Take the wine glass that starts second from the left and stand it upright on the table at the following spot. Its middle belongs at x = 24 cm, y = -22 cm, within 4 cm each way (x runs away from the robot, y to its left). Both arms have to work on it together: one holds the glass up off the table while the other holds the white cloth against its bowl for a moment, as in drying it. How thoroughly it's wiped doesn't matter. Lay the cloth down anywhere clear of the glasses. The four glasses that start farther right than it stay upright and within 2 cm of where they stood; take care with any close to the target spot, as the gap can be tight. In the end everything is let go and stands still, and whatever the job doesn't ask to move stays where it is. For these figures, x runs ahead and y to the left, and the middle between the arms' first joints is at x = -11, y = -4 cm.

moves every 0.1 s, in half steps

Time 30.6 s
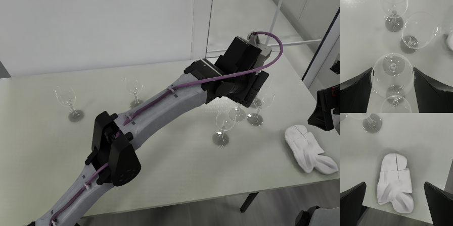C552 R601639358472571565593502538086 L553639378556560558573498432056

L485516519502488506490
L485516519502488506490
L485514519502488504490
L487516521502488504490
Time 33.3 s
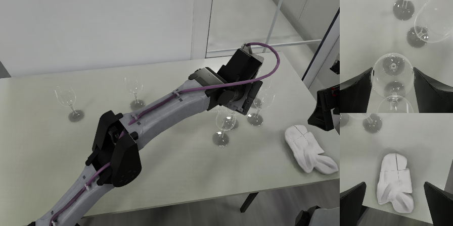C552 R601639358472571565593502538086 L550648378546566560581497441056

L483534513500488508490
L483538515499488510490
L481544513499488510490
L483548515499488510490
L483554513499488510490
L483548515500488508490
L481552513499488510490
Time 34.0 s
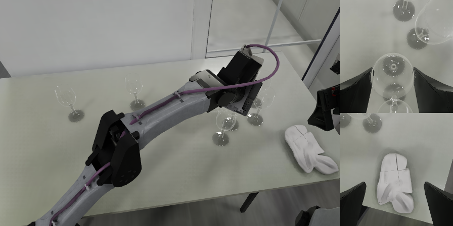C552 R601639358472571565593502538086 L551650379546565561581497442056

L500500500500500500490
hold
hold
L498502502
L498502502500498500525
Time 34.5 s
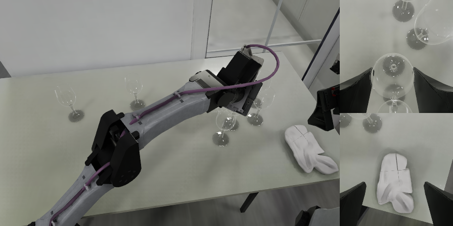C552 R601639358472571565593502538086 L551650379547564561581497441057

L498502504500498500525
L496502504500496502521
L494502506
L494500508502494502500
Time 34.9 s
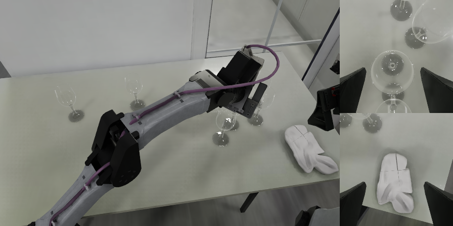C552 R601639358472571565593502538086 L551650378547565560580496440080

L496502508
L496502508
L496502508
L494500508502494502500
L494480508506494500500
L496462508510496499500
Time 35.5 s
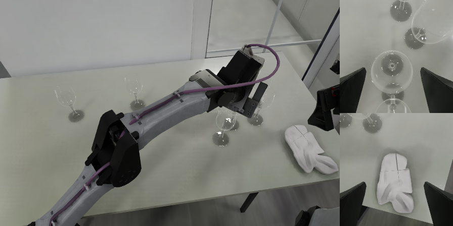C552 R601639358472571565593502538086 L551649378548565560580496440080

L496436508514496495500
L494410508518494493500
L480382501522494493500
L464364494522494493500
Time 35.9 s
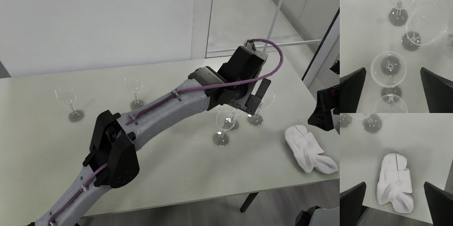C552 R601639358472571565593502538086 L552641377550561562579496439080

L443380481518494497500
L429414474512492503500
L430454472506492508500
L445484481503492510500
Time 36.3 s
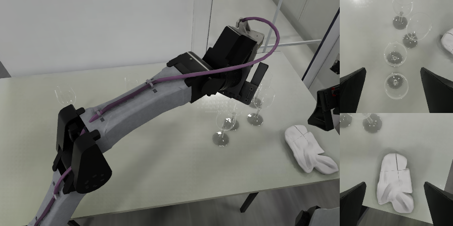C552 R601639358472571565593502538086 L543624371552556565579497439080

L455496485501494510507
L459498490501494510507
L459492490502494508500
L461488490502494506500
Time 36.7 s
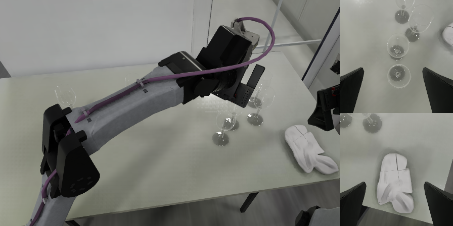C552 R601639358472571565593502538086 L539622368551557564579497439086

L462490492502494506500
L466494494502494508500
L468502494502494508500
L468504496502494508500
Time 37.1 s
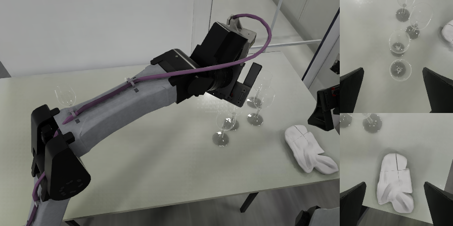C552 R601639358472571565593502538086 L537619366551557564579497439086

L468502496502494508500
L474498498502494506500
L476502501502494508500
L478506503502494508500
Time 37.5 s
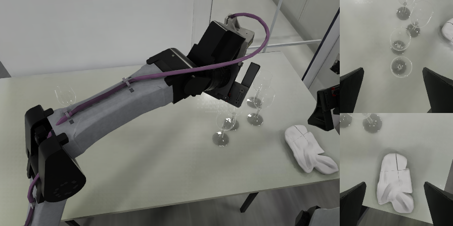C552 R601639358472571565593502538086 L535618365551557564579497439086

L482508503502494508500
L482508505502494506500
L482506505502494506500
L484506505504494506500
L484506505504494506500
L482506505502494506500
L482506505502494506500
L484506505504494506500
L484506505504494506500
L482506505504494506500
L482506505504494506500
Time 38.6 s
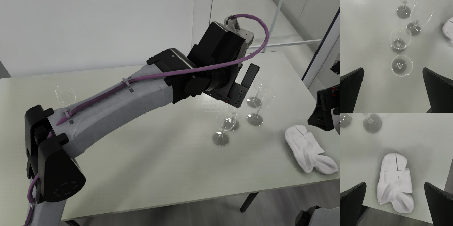C552 R601639358472571565593502538086 L535619365551558564579498439086

L484506505504494506500
L484504507504494506500
L484502507504494506500
L484502507504494506500
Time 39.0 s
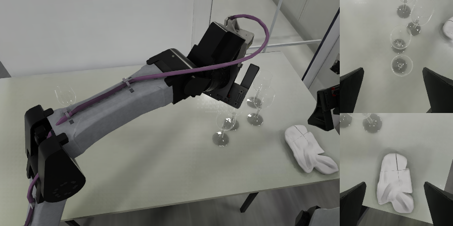C552 R601639358472571565593502538086 L535619365550558564579498439086

L484502507504494504500
L484502507504494504500
L484504507504494506500
L484504507504494506500
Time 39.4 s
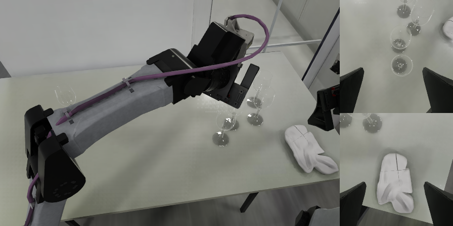C552 R601639358472571565593502538086 L535619365550558564579498439086

L484502507504494506500
L484504507504494506500
L484502507504494504500
L484502507504494504500
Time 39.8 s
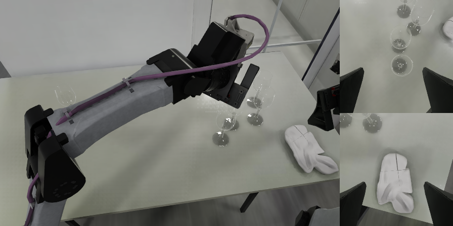C552 R601639358472571564593502538086 L535619365550558564579498439086

L484504507504494506500
L484504507504494506500
L484502507504494504500
L484502507504494504500
L484504507504494506500
L484504507504494506500
L486502507504494504500
L484502507504494504500
L484504507504494506500
L484504507504494506500
done
